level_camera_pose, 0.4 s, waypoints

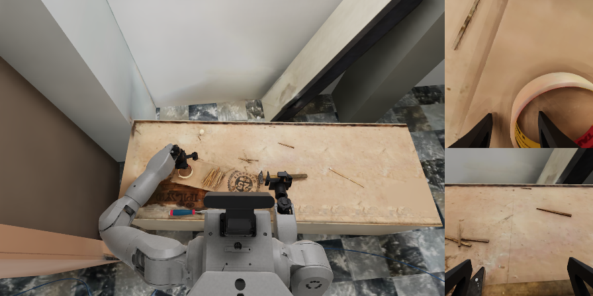R 277 1232 430, 0 37 93, 100 1 -1, 89. L -249 1343 526, 14 99 2, 16 -1 -99, 43. Camera 1378, -1 90 43, 100 1 0
R569808357500537593600501499089 L438836382514599502516499401043

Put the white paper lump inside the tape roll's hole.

R569808358 L442826393515599504528499404044
